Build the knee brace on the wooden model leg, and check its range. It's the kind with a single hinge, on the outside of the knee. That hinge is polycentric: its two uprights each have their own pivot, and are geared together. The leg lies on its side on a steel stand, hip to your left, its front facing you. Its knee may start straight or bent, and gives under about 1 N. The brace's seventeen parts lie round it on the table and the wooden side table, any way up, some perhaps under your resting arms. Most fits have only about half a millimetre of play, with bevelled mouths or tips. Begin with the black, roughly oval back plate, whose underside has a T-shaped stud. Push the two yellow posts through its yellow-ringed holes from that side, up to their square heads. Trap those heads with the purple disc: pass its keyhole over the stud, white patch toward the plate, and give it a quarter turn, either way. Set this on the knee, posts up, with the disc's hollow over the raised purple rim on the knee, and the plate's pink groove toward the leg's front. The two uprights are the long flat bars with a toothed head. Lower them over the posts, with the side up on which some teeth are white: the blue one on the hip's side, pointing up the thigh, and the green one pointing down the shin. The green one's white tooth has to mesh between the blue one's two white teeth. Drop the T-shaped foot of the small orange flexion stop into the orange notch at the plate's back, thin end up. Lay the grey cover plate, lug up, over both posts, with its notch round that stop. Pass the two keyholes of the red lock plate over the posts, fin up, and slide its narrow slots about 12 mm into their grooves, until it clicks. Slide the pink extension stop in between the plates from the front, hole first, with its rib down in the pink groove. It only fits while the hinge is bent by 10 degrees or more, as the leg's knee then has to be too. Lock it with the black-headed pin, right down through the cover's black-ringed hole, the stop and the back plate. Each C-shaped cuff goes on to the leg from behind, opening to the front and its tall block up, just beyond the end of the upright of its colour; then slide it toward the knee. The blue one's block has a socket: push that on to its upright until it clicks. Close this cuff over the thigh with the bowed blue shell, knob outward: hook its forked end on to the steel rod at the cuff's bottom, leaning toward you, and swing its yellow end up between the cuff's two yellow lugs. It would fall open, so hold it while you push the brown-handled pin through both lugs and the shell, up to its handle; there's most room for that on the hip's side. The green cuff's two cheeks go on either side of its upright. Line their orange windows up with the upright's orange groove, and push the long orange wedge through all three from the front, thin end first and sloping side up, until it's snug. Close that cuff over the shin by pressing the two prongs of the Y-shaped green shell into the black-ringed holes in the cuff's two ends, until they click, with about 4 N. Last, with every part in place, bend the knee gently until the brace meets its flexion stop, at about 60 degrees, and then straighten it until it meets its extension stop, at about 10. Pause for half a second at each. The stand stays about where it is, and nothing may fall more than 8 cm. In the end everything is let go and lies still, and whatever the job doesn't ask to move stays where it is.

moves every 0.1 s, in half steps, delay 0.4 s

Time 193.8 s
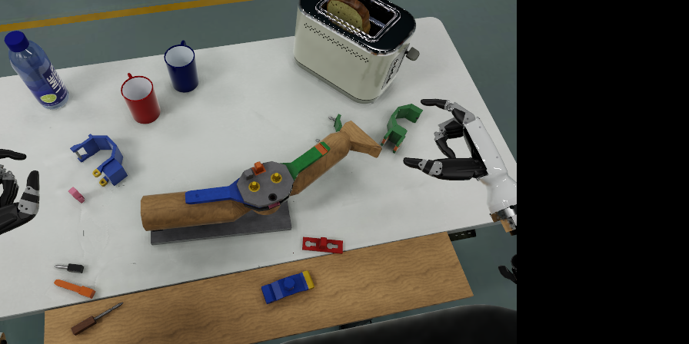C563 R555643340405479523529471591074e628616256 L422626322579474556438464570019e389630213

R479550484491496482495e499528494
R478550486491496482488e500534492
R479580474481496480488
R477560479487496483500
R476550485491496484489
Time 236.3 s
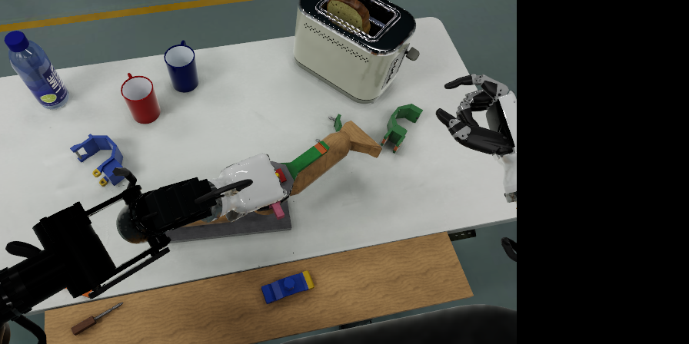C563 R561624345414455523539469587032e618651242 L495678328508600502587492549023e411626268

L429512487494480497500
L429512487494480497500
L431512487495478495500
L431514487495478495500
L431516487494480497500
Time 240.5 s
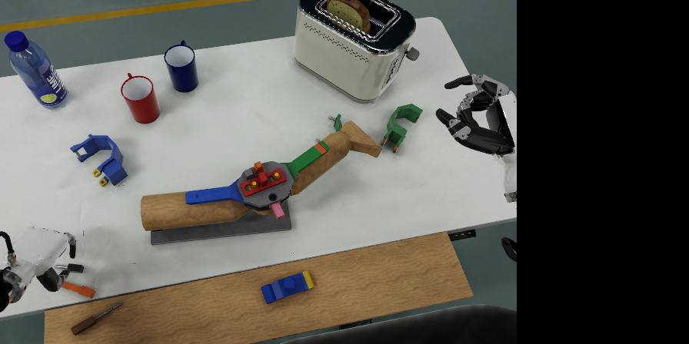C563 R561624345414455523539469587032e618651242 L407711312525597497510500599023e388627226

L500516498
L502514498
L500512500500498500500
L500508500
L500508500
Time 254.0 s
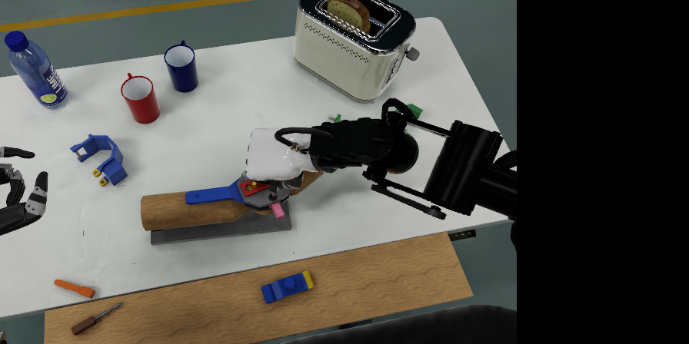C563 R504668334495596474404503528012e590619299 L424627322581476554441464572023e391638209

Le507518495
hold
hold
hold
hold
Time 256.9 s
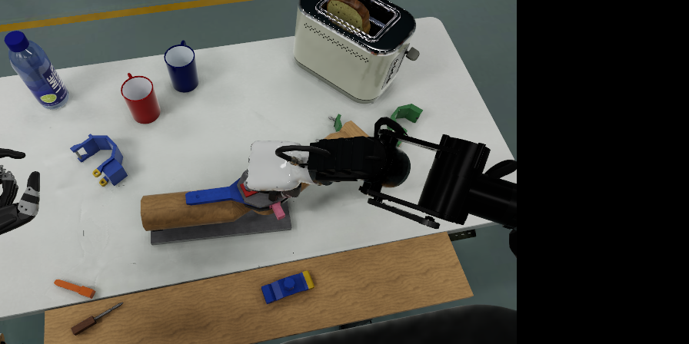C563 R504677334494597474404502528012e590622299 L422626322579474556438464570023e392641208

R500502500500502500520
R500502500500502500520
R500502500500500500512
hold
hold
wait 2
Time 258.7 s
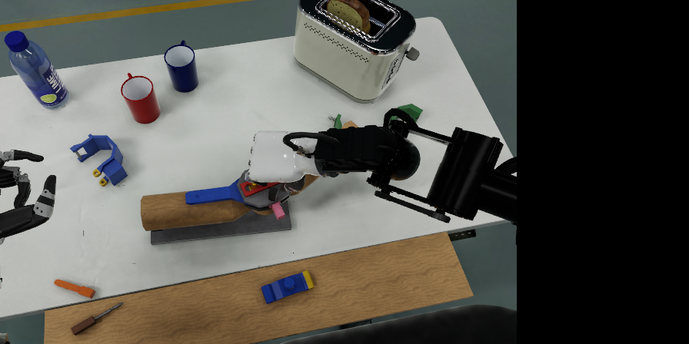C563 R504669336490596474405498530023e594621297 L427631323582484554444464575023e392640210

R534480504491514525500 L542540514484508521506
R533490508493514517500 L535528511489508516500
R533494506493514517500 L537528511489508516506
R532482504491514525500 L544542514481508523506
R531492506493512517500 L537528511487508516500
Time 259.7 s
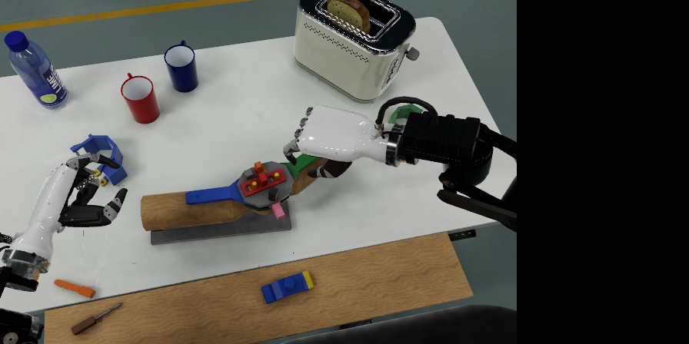C563 R516658338448580469420467550023e611624284 L446653329586530541467472590033e391640221

R530492504493512517500 L536528513489508516500
R530494504493512517500 L536526515489508516500
R530480504491514525500 L542542516481508523500
R528492503493510517500 L538526513489506516500
R528492501493510515500 L538526513489508514500
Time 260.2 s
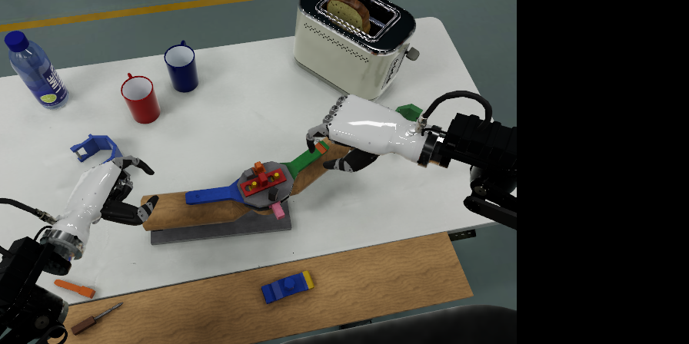C563 R523654339431566471433457560024e617625277 L456663332582549529478480595036e393642232

R530482504492512523500 L542544514484508521500
R528490503493510517500e511510474 L538534513488508518500
R530492504492512519500e511512474 L531540510495504507500
R530490502489514524500 L523556506497502504500
R524494501491510517500 L520552500
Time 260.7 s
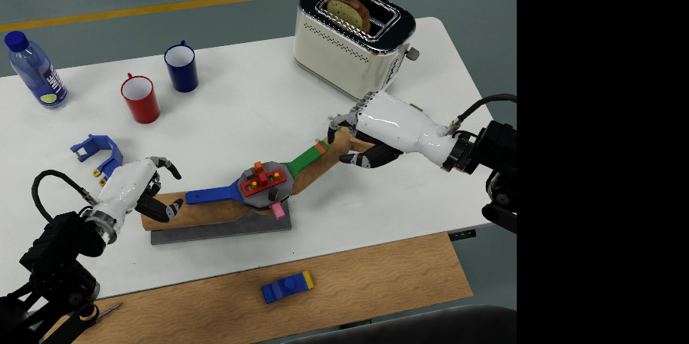C563 R529647340416548475450448569024e621625271 L466675336572567516487491599036e398645243

R528490501492510519500 L508524500
R534478504490514529500 L502504500e499490508
R540482505488518530500 Le497486507
R538482503489518528500 L497498504
R538482501489516528500
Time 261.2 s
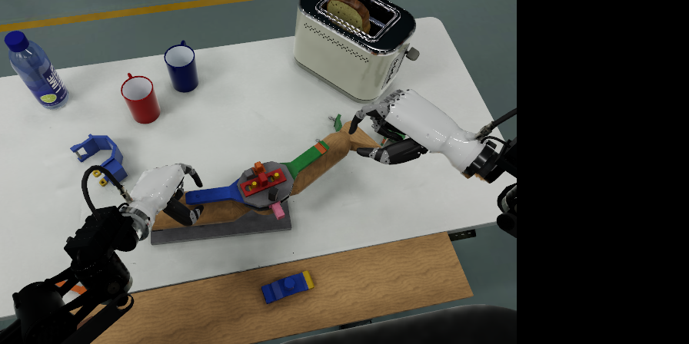C563 R535644341407532481465444576024e623627265 L471684337570571512490494599036e403648249

R538482503488516530500
R536482503488516530500
R536482503488516530500
R536480503488516530500
R534482502490514531500
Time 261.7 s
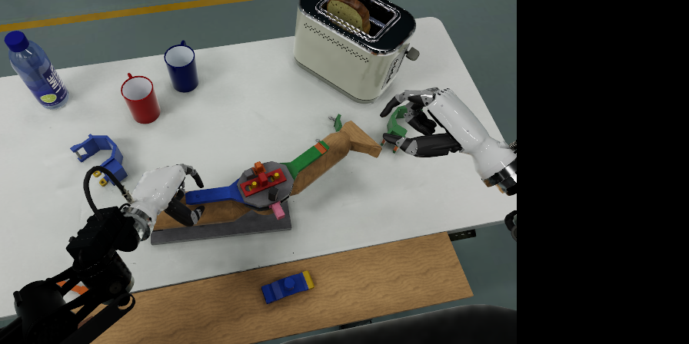C563 R546635343400499496497446584024e626627258 L472685337570571512490494599036e403647250

R518492499495508517500 Le497486506
R516494501493508515500 Le495486507
R522484502492510519500
R520490502493508517500e497522481
R512496500494506511500e497522485
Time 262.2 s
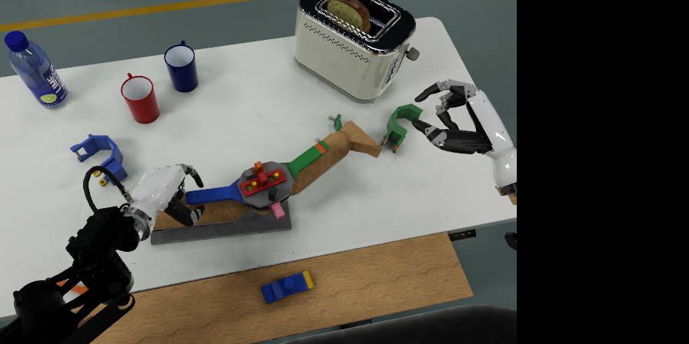C563 R554630344404475509520455587024e627629252 L472685337570570511490494599036e403647250

R508504500494504511500
R510496502496504511500
R510494500496504509500
R510494500497504507500 Le497486506
R510496502497504507500 Le497484507
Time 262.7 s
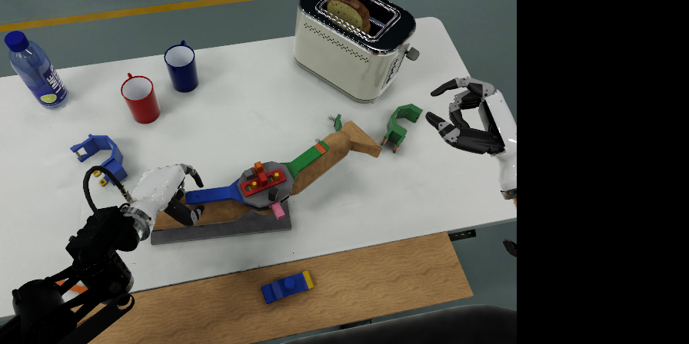C563 R558626345409463517532462587024e627632249 L472685337570571512490494599036e402645251

R510496502496504509500e494520489
R508498501497504507500e494522489
R502506498497502504500
hold
hold
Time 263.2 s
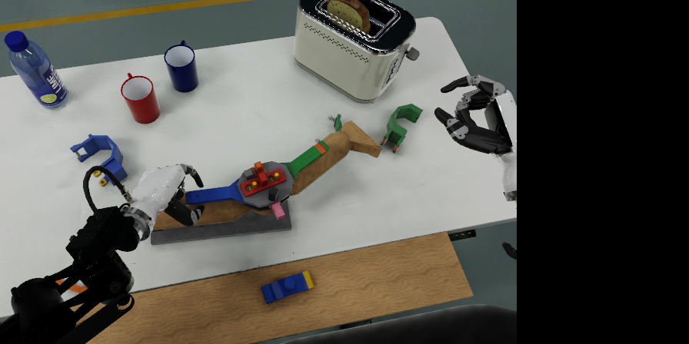C563 R561624345413456521538466586024e626633248 L472685337570571512490494599036e402644251

hold
hold
L499500506500504500491
L498500510500508500491
L495500513500508502500
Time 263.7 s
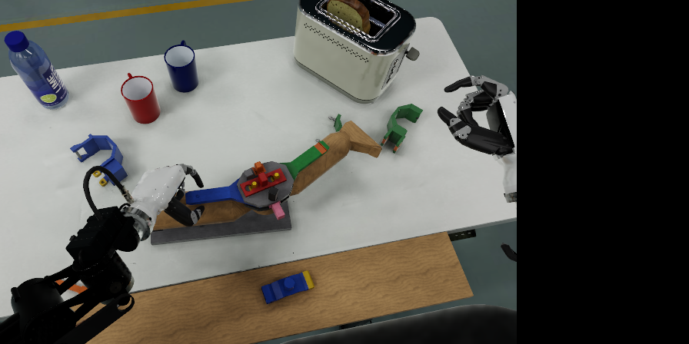C563 R561625345414455523539468586024e626636247 L472685337570571512490494599036e402643252

L495500513500508502500
L499500508
hold
hold
hold
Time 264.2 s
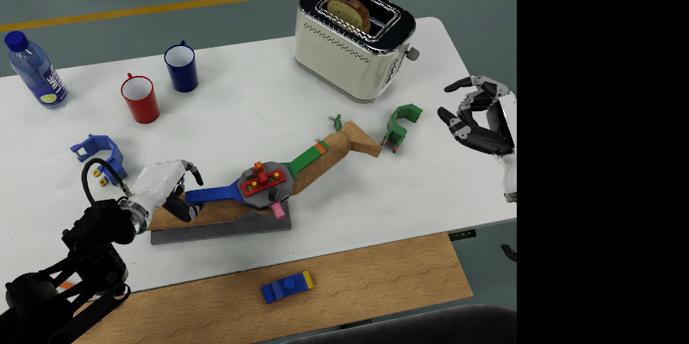C563 R561624345414455523539468586024e626636247 L471685339570571507496494600033e402643252

hold
hold
L502500500500500500511
L502500500500500500511
L500500500500500500505
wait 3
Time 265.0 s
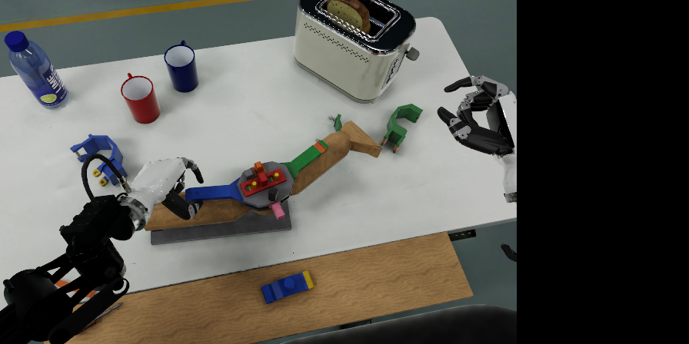C563 R561625345414455523539468586024e626636247 L471685340570571507496494600036e402642253

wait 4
L485470501502502502500
L471440503503504507500
L461458515511510518500
L459496521513514529500
L458518518511516530505
L460516519512518531505
L456518518512516531505
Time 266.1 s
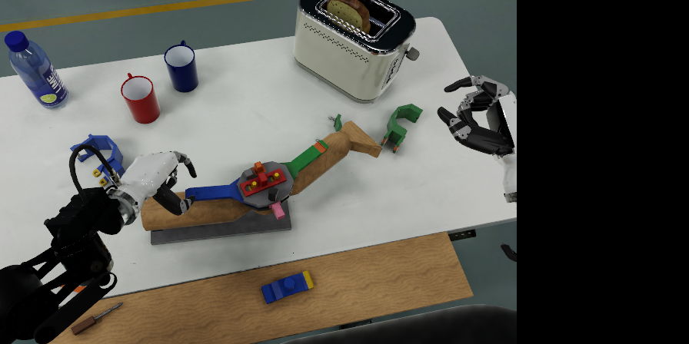C563 R561625345414455523539468586024e626636247 L467678341565575506501490600036e400638252

L458516518511516530505
L458518518511516530506
L457518520512516531505
L458518518512516531505
L460516519512516531500
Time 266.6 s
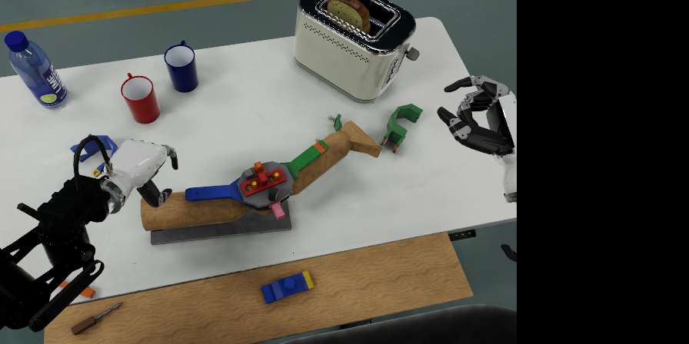C563 R561625345414455523539468586024e626636247 L456683345542590506521483596039e399633253

L460516519512516531505
L460518519511518530500
L464518520511518529505
L464516520513516529505
L464518518512518531500
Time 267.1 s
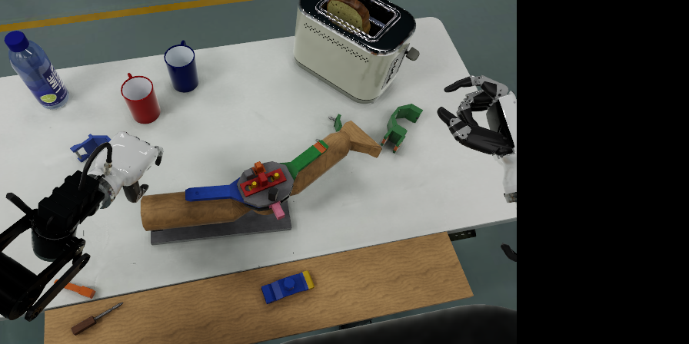C563 R561625345414455523539468586024e626636247 L445688350515598513541482589043e399631255

L464520518511518530500
L462518519511516530500
L464518520511518530500
L464518518511518529500
L468518516511516527500
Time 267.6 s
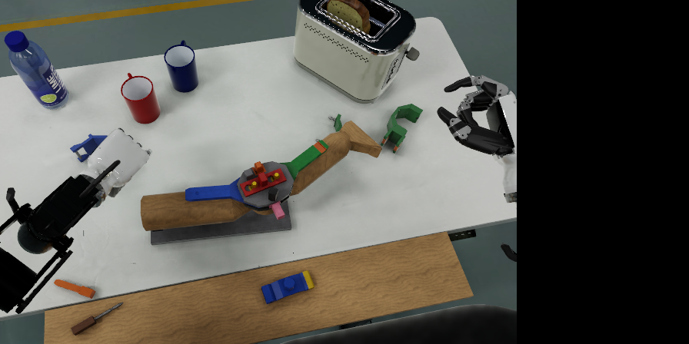C563 R561625345414455523539468586024e626636247 L434694354490597523559487579045e401630257

L480512510507510518500e513482519
L491516506502506509500e514482521
L492514511502506509500
L495518507503504507500
L497516504
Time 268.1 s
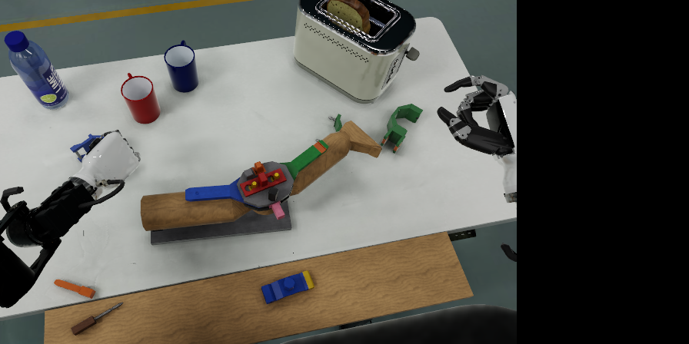C563 R561625345414455523539468586024e626636247 L425698358472590533571496570045e403630260

L498516502501502504500e513492515
L498516502e517488519
L497510504501506504500
L497510504501504504500
L500508502
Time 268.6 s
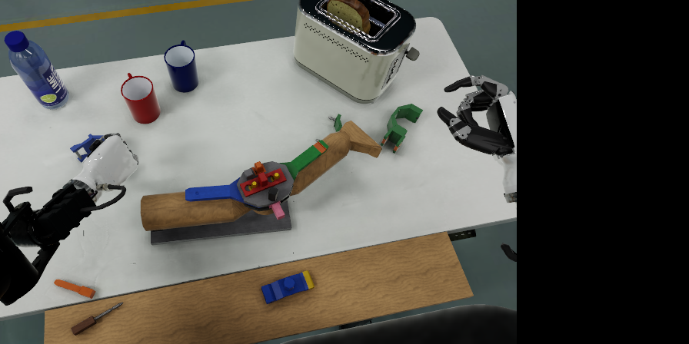C563 R561625345414455523539468586024e626636247 L422703360468588536573498568045e406629263

L504506499
hold
hold
hold
hold
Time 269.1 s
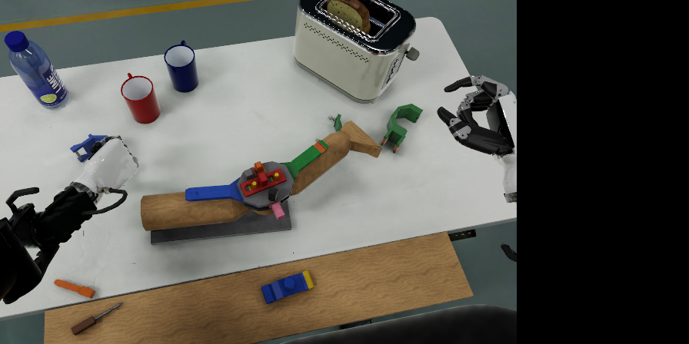C563 R561625345414455523539468586024e626636247 L422704361466586538574500567045e408629265

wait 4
L500506502
L498512502
L498514502
L498514502e514502513
L500514502e515500515
L499510506
L499504506
L498510502
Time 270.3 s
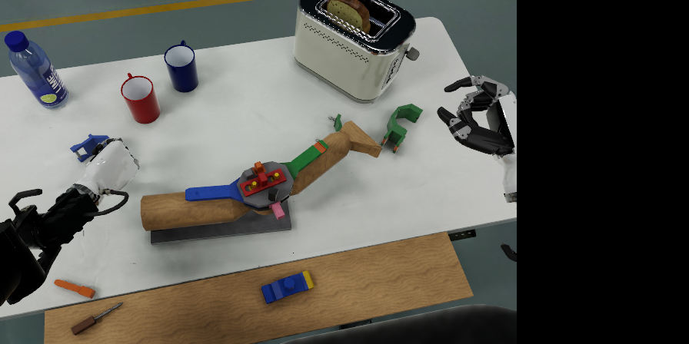C563 R561625345414455523539468586024e626636247 L421708360467587537574500567045e409630266

L498512502
L500514502
L500514502
L500514502
L500510502
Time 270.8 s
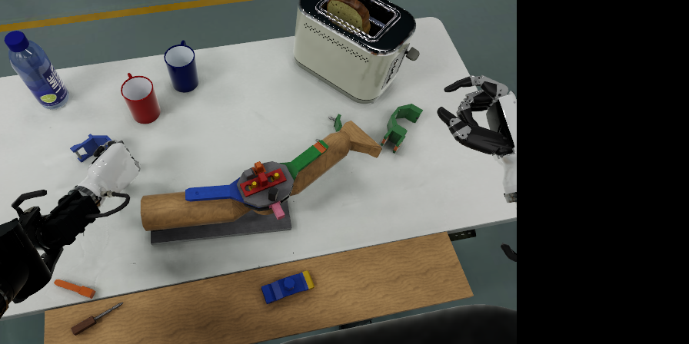C563 R561625345414455523539468586024e626636247 L421710361466586538575500567045e412632268

L500504502500500498460
L500500502500500498460
L500498502500500500468e505494505
L500498500500500500468e505494505
L500498500500502500468
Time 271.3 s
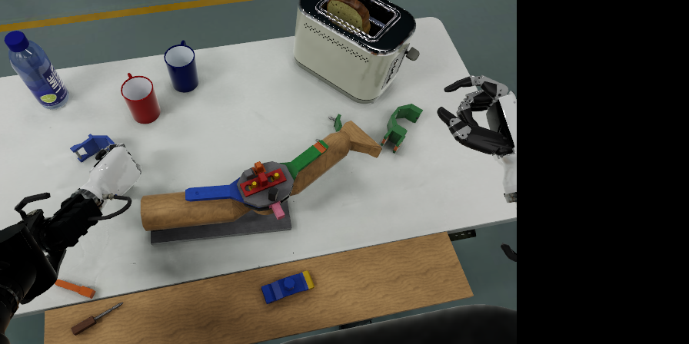C563 R561625345414455523539468586024e626636247 L421713362466586537575500566035e414635268

hold
hold
hold
hold
hold
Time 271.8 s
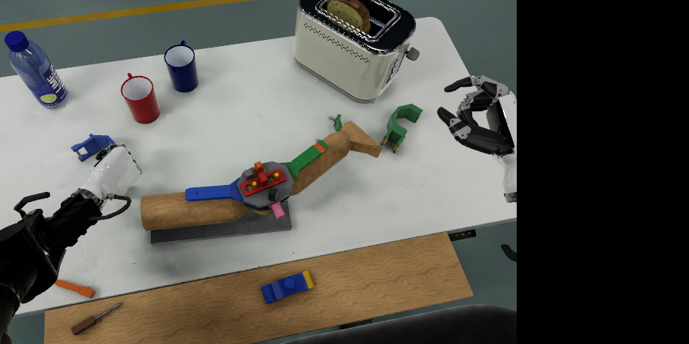C563 R561625345414455523539468586024e626636247 L421713362467587537575500566036e414635269

hold
L507468497499496496490
L515436495498494491490
L518432501496490479490
L522450502491486470490
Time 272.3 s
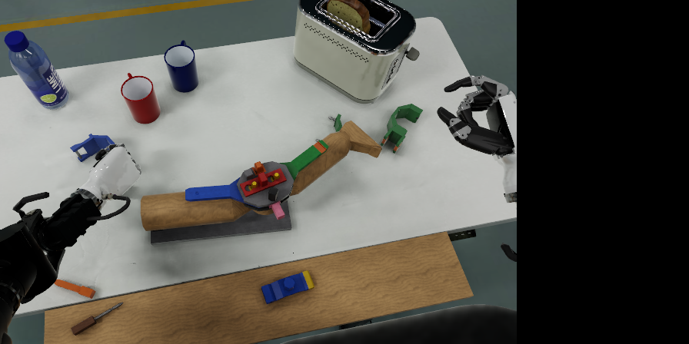C563 R561625345414455523539468586024e626636247 L421713362467587537575500566036e414634269

L524466501489486470490
L524466503489488470490
L524468503489486470490
L522470502491486470490
L524474501489488470490
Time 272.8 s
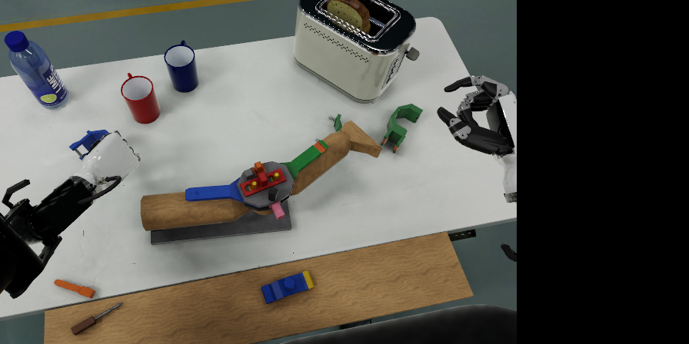C563 R561625345414455523539468586024e626636247 L426701361482594528567491574036e409625267

L522476500489486470490
L524476501489486470490
L525478499489486470490
L522480500489486470490
L523482498490486468490
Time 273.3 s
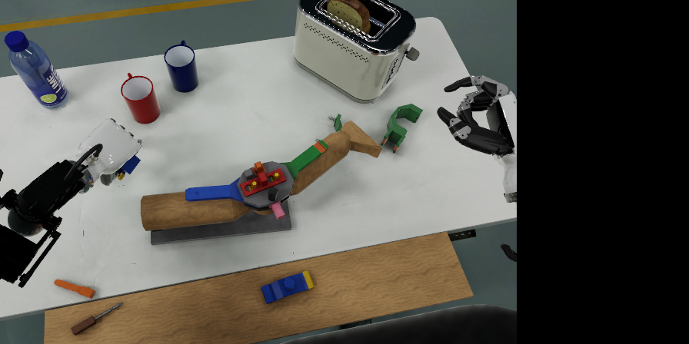C563 R561624345414455523539468586024e626636247 L433694361507598518552481583036e407624266

L522484500489486470490
L523488498488486469490
L525488499488488467490
L527490499489488470490
L527492499489486470490
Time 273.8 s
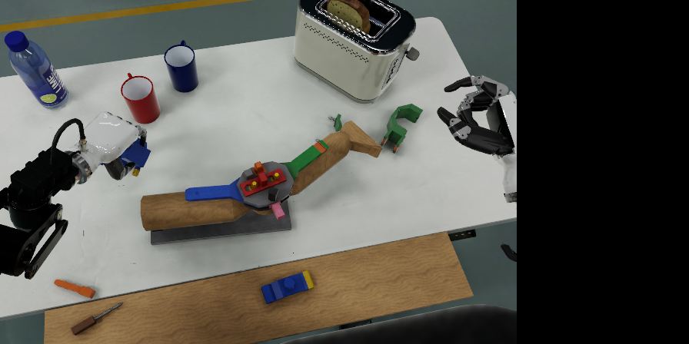C563 R561624345414455523539468586024e626636247 L439688361534594511535477591036e406624265

L529492497488486467490
L527496499488488469490
L527496499489488470490
L527498499489486470490e500528492
L527500497488486469490
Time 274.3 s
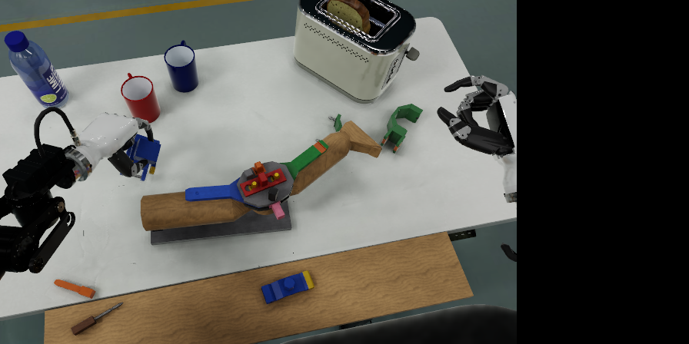C563 R561624345414455523539468586024e626636247 L445685361557582508517479596036e406627264

L529500495488488467490
L527502495488488467490
L521504488492492478490
L514504482496496491490
L505500485499498494490
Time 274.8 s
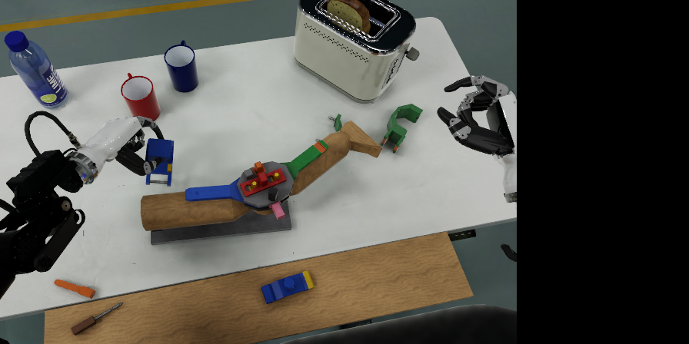C563 R561624345414455523539468586024e626636247 L452683361579561509498488599036e406632262

L503500486499498494490
L503502486497498495490
L505500487499498496490
L504498491
L501500494
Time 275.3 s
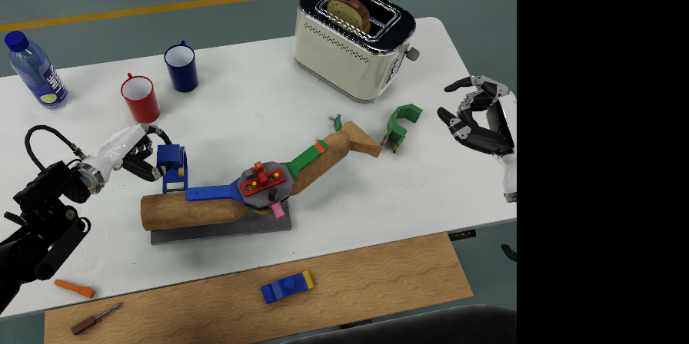C563 R561624345414455523539468586025e626636247 L455684358585552510492493599036e405635260

hold
hold
hold
L499498494
L500498488498500498490
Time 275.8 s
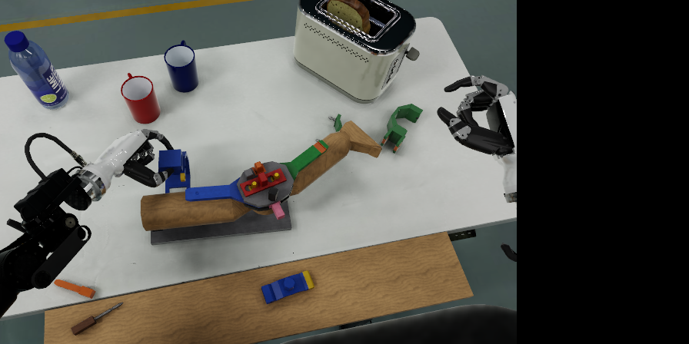C563 R561624345414455523539468586025e626636247 L456684356586551511492494599036e403635258

L501500486
L501500486
L501500486
L501500486
L503500486
L503500486
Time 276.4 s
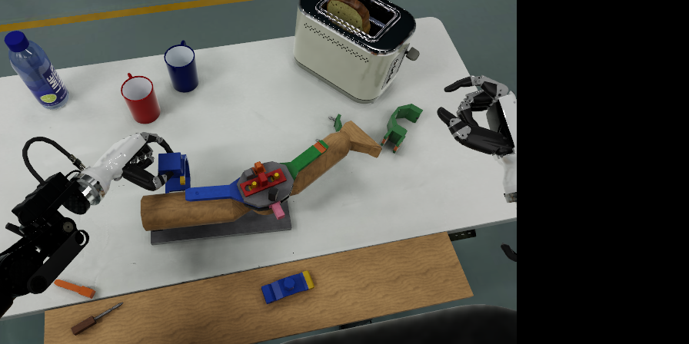C563 R561624345414455523539468586025e626636247 L456683353586550510491494599036e402635257

L501500486
L501502484498500502490
L501502484
L501500486
L501500486
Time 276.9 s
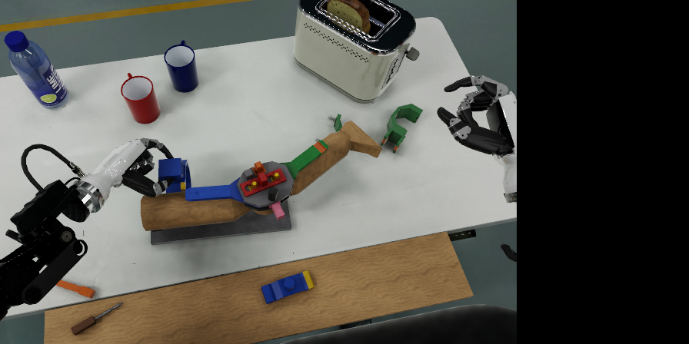C563 R561624345414455523539468586025e626636247 L457683350586549510491494599036e400634254

L501502484
L501502484
L500502490
L500502490
L500502488
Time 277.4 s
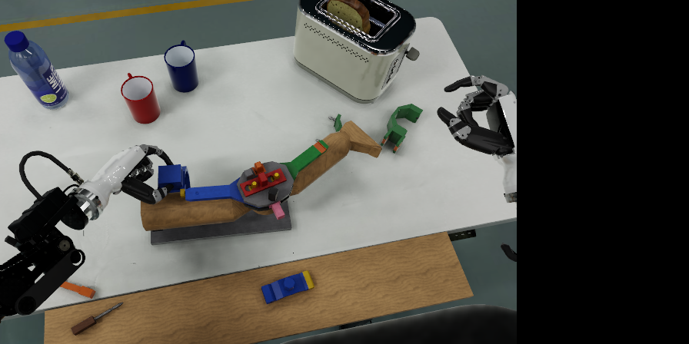C563 R561624345414455523539468586025e626636247 L457683346586550510491495599036e398633252

L501502486
L501502484
L501502484
L501502484
L501502486
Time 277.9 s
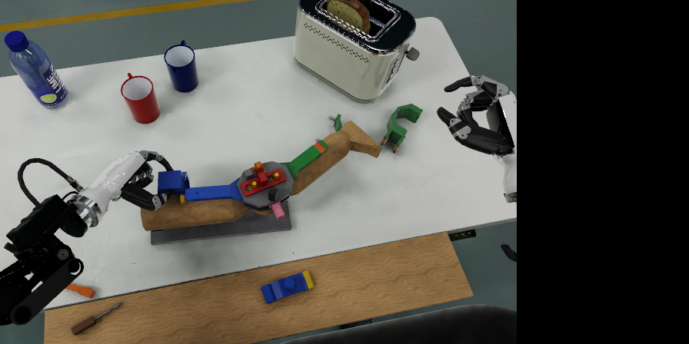C563 R561624345414455523539468586025e626636247 L457683343586550510491495599036e397632250

L503502486
L502502488
L505502487
L505502487
L504502491
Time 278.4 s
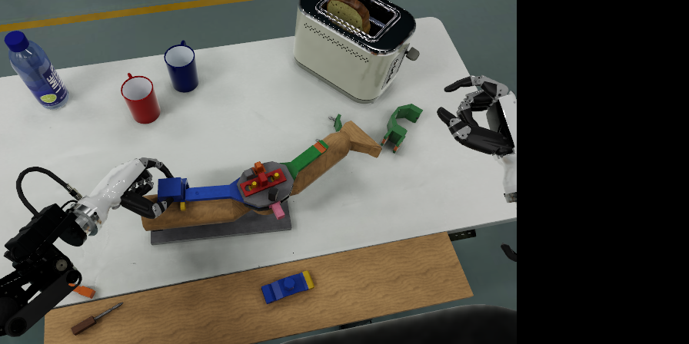C563 R561624345414455523539468586025e626636247 L458683340586550510491495599036e395632248

L501502496
hold
hold
hold
hold
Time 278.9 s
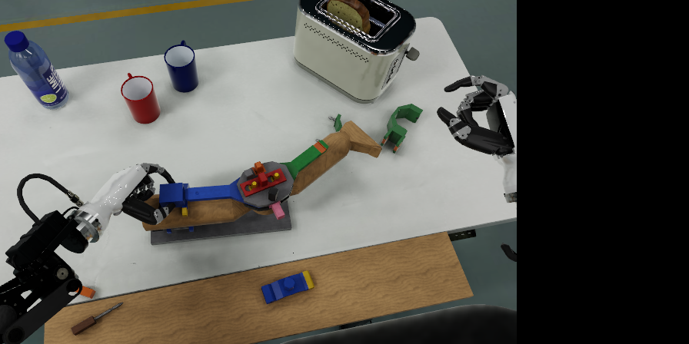C563 R561624345414455523539468586025e626636247 L458683338586550510491495599036e395632247

hold
L504500499
L510500500
L514500501
L516500501
L518498501
L518498501
L520498502
L518498501
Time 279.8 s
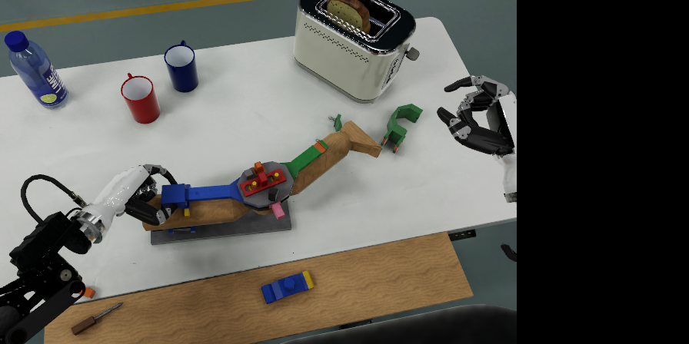C563 R561624345414455523539468586025e626636247 L460683337586550510491495599036e395632247

L520498500
L514498501
L516498501
L516498503
L518498501
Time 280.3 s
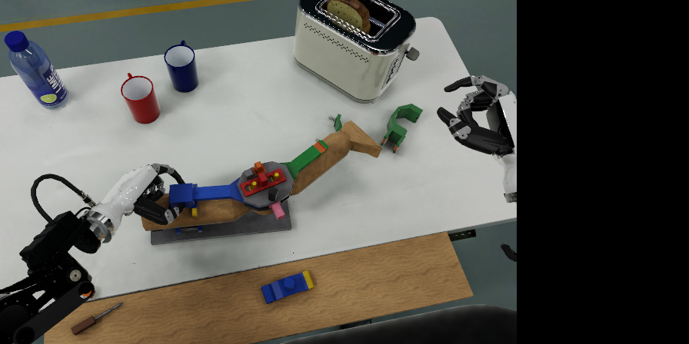C563 R561624345414455523539468586025e626636247 L464683338586550510491495599036e396633249

L518498499
L518498499
L518498501
L518498501
L512498500
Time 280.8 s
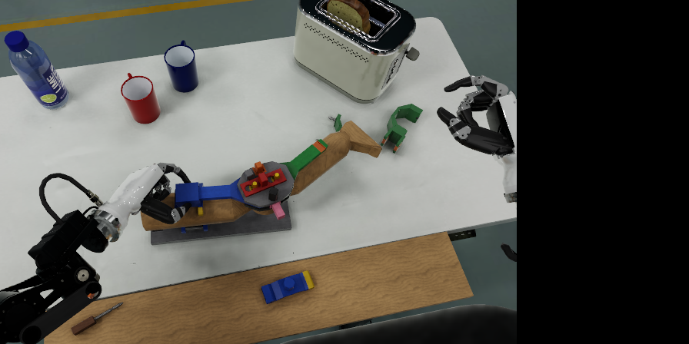C563 R561624345414455523539468586025e626636247 L466683338586550511490495599036e397633250

L506498499
hold
hold
hold
hold
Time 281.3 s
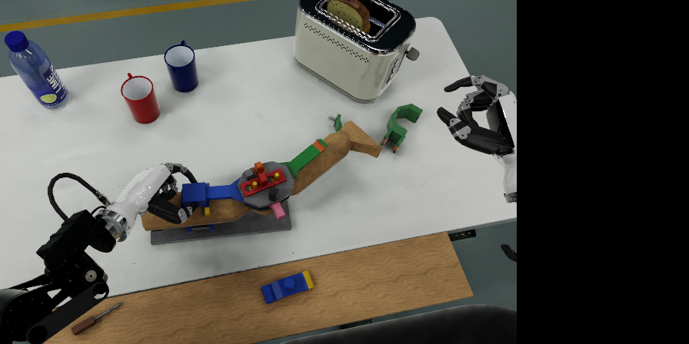C563 R561624345414455523539468586025e626636247 L469683338586550510491495599036e398634251

hold
L501500496500496500490
L498500489500490500490
L498502489500494500490
L499502496
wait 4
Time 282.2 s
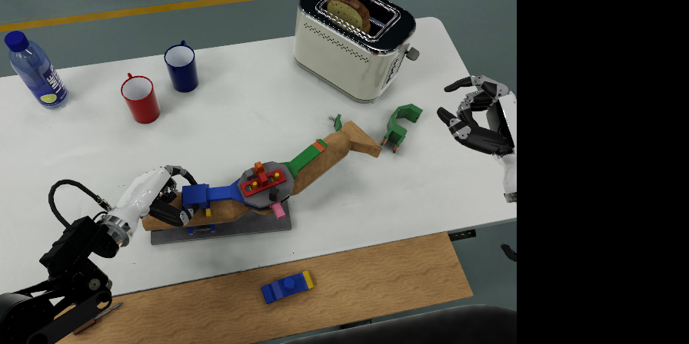C563 R561624345414455523539468586025e626636247 L469683337585550514487495599036e397634250

hold
hold
hold
hold
L500502498498500500520
L500502498498500500520
L500502500500500500516
L498500502500500500505
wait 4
